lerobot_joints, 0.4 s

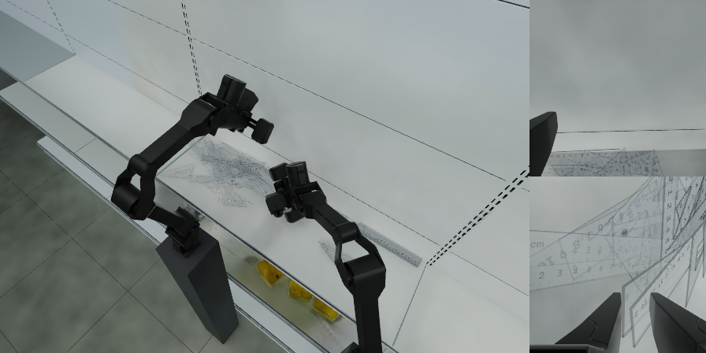R joints 55 126 90 -8 -8 -98, 315 180 54, 29 66 -69, 28 63 72, 15. L joints -1 69 73 -44 1 0, 347 300 269, 76 -3 -65, -3 -100 1, 86. Camera -205 -148 949, 48 36 -80, 60 -80 0
{"right_j1.pos": 55.0, "right_j2.pos": 126.1, "right_j3.pos": 90.1, "right_j4.pos": -8.1, "right_j5.pos": -8.0, "right_j6.pos": -97.8, "right_grip.pos": 17, "left_j1.pos": -0.9, "left_j2.pos": 69.1, "left_j3.pos": 72.6, "left_j4.pos": -44.3, "left_j5.pos": 1.1, "left_j6.pos": 0.0, "left_grip.pos": 100}

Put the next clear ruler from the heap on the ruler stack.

{"right_j1.pos": 54.3, "right_j2.pos": 122.3, "right_j3.pos": 78.7, "right_j4.pos": 12.7, "right_j5.pos": -10.2, "right_j6.pos": -96.0, "right_grip.pos": 0, "left_j1.pos": -0.9, "left_j2.pos": 69.1, "left_j3.pos": 72.6, "left_j4.pos": -44.3, "left_j5.pos": 1.1, "left_j6.pos": 0.0, "left_grip.pos": 100}
